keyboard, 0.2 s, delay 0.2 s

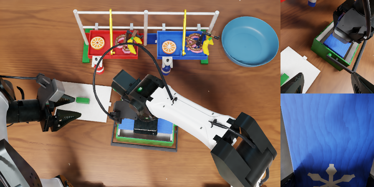R 15 827 207, 0 100 -1, 10 1 99, 72. L -190 725 214, 83 51 22, 42 -33 -85, 54. Camera 901, -1 94 33, 100 1 0

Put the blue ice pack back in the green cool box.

R> x6 L> x1
